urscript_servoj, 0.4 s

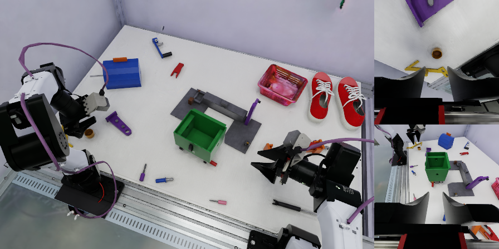R joints -5 46 27 -24 -75 -43, 185 -161 163, 26 95 -19, 96 -26 1, 38. L joints 41 73 46 -62 13 89, 146 427 59, 15 -17 -97, -74 -67 0, 61. Camera -153 -67 800, 50 17 -85, 33 -94 1
servoj([-0.0851, 0.8105, 0.4663, -0.4222, -1.3089, -0.7574]) # right
rq_move(146) # right
servoj([0.7163, 1.2757, 0.7948, -1.0829, 0.2247, 1.5446]) # left
rq_move(79) # left

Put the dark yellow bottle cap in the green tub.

rq_move(147) # right
servoj([0.7085, 1.2782, 0.7907, -1.0687, 0.2654, 1.5382]) # left
rq_move(78) # left
